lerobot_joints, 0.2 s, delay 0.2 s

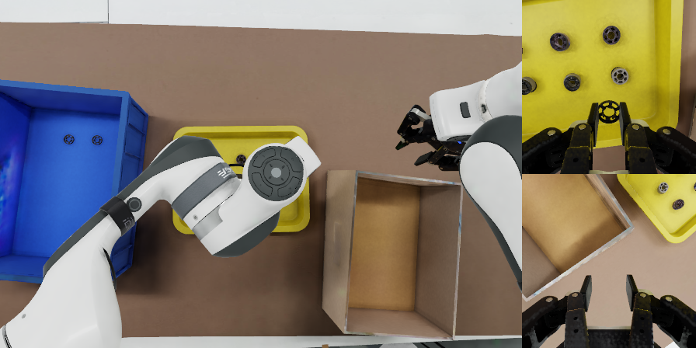R joints 19 4 -13 -99 10 96 -133, 547 -305 251, -14 13 -98, 66 75 0, 43. L joints -26 25 -28 -93 12 116 -44, 489 -43 116, -1 -3 -100, -12 -99 3, 24. Camera 457 2 862, 8 -4 -100, 0 -100 4
{"right_j1.pos": 19.3, "right_j2.pos": 4.0, "right_j3.pos": -13.4, "right_j4.pos": -98.5, "right_j5.pos": 9.9, "right_j6.pos": 96.2, "right_j7.pos": -133.1, "right_grip.pos": 50, "left_j1.pos": -25.9, "left_j2.pos": 25.1, "left_j3.pos": -28.4, "left_j4.pos": -92.7, "left_j5.pos": 12.4, "left_j6.pos": 116.2, "left_j7.pos": -44.2, "left_grip.pos": 27}

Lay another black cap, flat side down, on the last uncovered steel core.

{"right_j1.pos": 19.5, "right_j2.pos": 4.4, "right_j3.pos": -13.5, "right_j4.pos": -98.1, "right_j5.pos": 9.9, "right_j6.pos": 96.1, "right_j7.pos": -132.7, "right_grip.pos": 49, "left_j1.pos": -28.7, "left_j2.pos": 30.6, "left_j3.pos": -27.6, "left_j4.pos": -86.3, "left_j5.pos": 15.5, "left_j6.pos": 113.8, "left_j7.pos": -44.0, "left_grip.pos": 0}
